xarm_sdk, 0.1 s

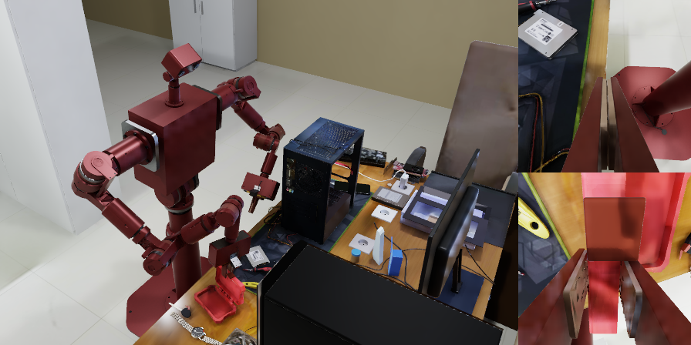R 406 -207 105, -5 -13 -99, -29 -95 14, 17. L 273 134 90, 5 -71 -70, -100 -6 -2, 0. Base. Camera 1123 -1085 1292, -46 69 -56, 83 56 0
right.set_servo_cartesian([406.0, -206.8, 104.8, 172.0, 0.5, -17.2])
right.set_gripper_position(199)
left.set_servo_cartesian([273.2, 133.9, 90.1, -178.7, -45.4, -87.7])
left.set_gripper_position(0)
base.move(0.0, 0.0, 0.0)

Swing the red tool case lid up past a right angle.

right.set_servo_cartesian([408.2, -193.6, 103.2, 164.2, 0.5, -16.5])
right.set_gripper_position(0)
left.set_servo_cartesian([258.8, 162.3, 87.0, -180.3, -44.6, -88.1])
base.move(0.0, 0.0, 0.2)
